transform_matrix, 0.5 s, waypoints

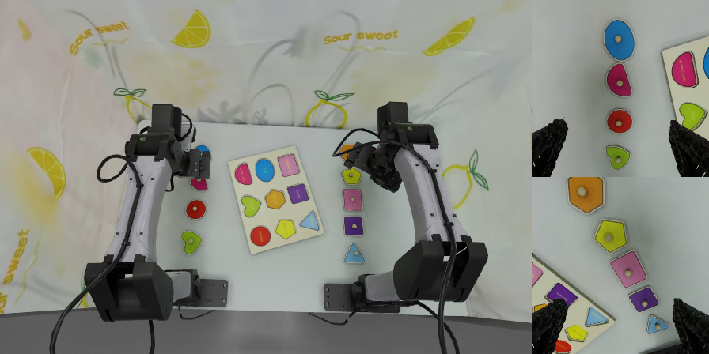R 305 -228 149, 10 -1 -100, -48 -87 -4, 93. L 300 243 161, 26 -1 -97, -1 -100 1, 93. Camera -5 42 910, 36 -1 -93, 3 -100 2
right matrix: 0.869 -0.484 0.099 0.305 -0.486 -0.874 -0.007 -0.228 0.090 -0.042 -0.995 0.149; gripper: 0.093
left matrix: 0.967 -0.005 0.256 0.300 -0.004 -1.000 -0.007 0.243 0.256 0.006 -0.967 0.161; gripper: 0.093

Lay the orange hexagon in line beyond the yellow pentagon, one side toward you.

right matrix: 0.882 -0.453 0.127 0.302 -0.453 -0.891 -0.027 -0.228 0.125 -0.033 -0.992 0.162; gripper: 0.094
left gripper: 0.094
